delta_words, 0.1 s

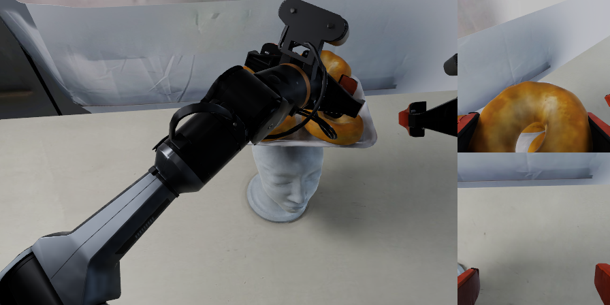R 359 442 422, -6 71 70, 100 0 9, 99. L 132 331 403, 51 41 76, 82 5 -57, 79. Camera 727, 0 79 61, 100 0 0

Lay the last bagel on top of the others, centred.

R right 0 tipaway 0 open 1 L left 10 away 20 tipnear 1 ccw 3 tipright 1 close 7
